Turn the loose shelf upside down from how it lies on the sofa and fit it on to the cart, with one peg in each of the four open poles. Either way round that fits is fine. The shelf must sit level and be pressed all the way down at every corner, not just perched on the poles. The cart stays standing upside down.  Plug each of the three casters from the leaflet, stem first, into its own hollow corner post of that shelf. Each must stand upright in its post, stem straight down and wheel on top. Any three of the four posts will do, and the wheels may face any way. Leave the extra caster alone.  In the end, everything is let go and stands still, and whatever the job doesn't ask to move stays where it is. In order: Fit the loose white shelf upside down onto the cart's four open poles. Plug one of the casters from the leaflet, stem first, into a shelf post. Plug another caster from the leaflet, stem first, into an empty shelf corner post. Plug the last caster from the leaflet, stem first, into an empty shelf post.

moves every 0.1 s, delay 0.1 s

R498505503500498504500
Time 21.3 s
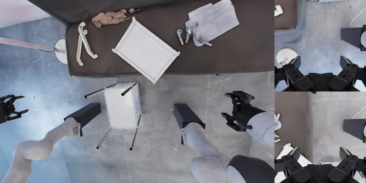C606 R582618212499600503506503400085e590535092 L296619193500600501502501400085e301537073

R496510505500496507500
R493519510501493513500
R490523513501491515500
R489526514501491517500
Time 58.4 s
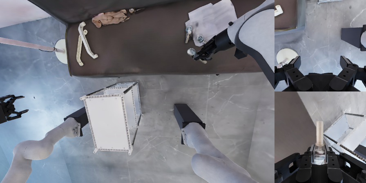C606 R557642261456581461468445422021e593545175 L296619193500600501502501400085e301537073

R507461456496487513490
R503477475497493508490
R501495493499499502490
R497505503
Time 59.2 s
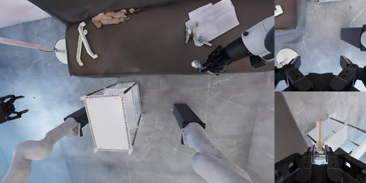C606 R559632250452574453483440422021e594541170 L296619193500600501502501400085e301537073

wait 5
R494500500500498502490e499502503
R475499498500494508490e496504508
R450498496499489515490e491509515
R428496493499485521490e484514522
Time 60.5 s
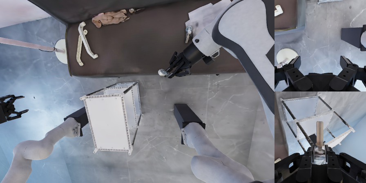C606 R508627239440541432546447428021e580550181 L296619193500600501502501400085e301537073

R404484463499483535490e457525517
R411484460498485534490e455527513
R421486460497487531490e456527509
R434488461497490528490e460524504
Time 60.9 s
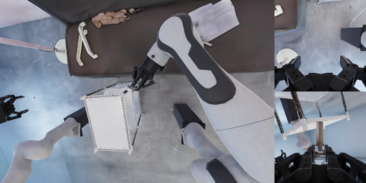C606 R470620220445508417580478444021e563559186 L296619193500600501502501400085e301537073

R448490466498493523490e466519500
R465493475498496517490e475514498
R481496486499498510490e486509499
R495499497500499504490e495505501
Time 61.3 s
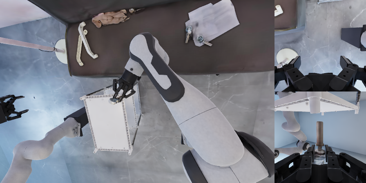C606 R453616208451492413587499451021e552565186 L296619193500600501502501400085e301537073

R501500502
R501500502
hold
R500502499
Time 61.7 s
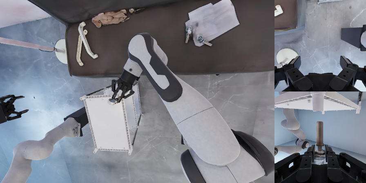C606 R453616209451492413587500450021e551566186 L296619193500600501502501400085e301537073

hold
hold
hold
hold
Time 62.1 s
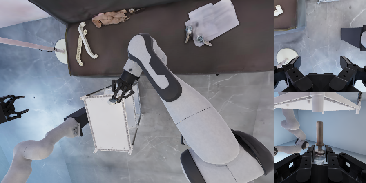C606 R453617209451492413587500451021e551566186 L296619193500600501502501400085e301537073

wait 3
R499505501
R497509502
R497508502
R498506501
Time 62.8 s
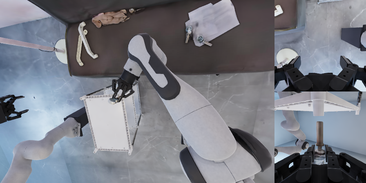C606 R452619209451492413587499451021e551567187 L296619193500600501502501400085e301537073

R500504500
R500506500
R500508500
R500505500
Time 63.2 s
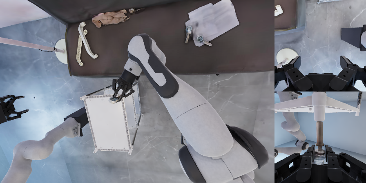C606 R452621209451492413587499451021e550569187 L296619193500600501502501400085e301537073

R500505500
R499506500
R499506500
R499503500
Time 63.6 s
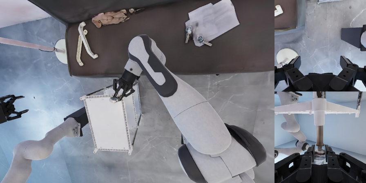C606 R452623209451492413587499451021e550570188 L296619193500600501502501400085e301537073

hold
hold
hold
hold
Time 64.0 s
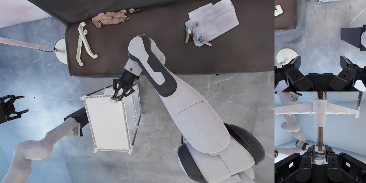C606 R452623209451492413587500451021e550570188 L296619193500600501502501400085e301537073

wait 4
R500503500
R500507501
R500509500
R500510500
R500508501
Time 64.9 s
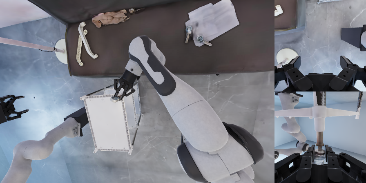C606 R452626209451492413587500451021e549571188 L296619193500600501502501400085e301537073

R500507501
R500504501500500500521
R500502500500500499521
R500502500500500499521
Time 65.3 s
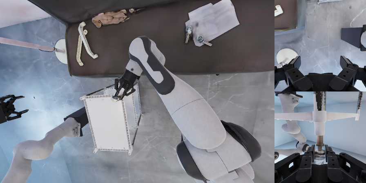C606 R452628209451492413587499450030e549572188 L296619193500600501502501400085e301537073

R500501500500499500512
hold
hold
hold
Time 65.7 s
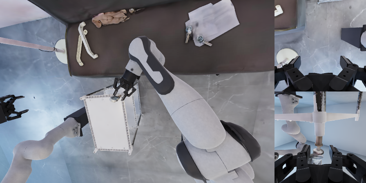C606 R452628209451492413587499451042e549572188 L296619193500600501502501400085e301537073

hold
hold
hold
hold
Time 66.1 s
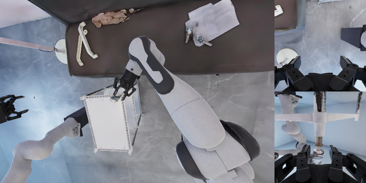C606 R452628209451492413587499451042e549573189 L296619193500600501502501400085e301537073

hold
R502501503500500500506
R503503506500500500506
R508502514
R512501520
R515497525
